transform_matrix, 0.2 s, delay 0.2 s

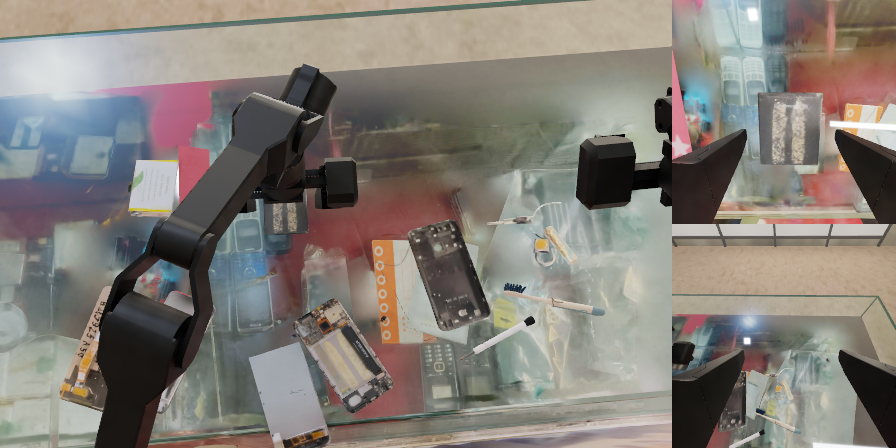R 345 -289 299, 78 3 -63, 3 -100 -1, 86. L 446 77 23, 14 2 -99, -3 -100 -2, 80. Camera -6 49 920, 42 -4 -91, -9 -100 0
right matrix: 0.626 0.025 0.779 0.345 0.007 -1.000 0.027 -0.289 0.779 -0.012 -0.626 0.299; gripper: 0.086
left matrix: 0.990 -0.026 0.135 0.446 -0.029 -0.999 0.015 0.077 0.135 -0.019 -0.991 0.023; gripper: 0.080

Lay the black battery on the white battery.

right matrix: 0.626 0.026 0.779 0.345 0.007 -1.000 0.027 -0.289 0.780 -0.012 -0.626 0.299
left matrix: 0.991 -0.021 0.136 0.446 -0.023 -1.000 0.014 0.077 0.135 -0.017 -0.991 0.013
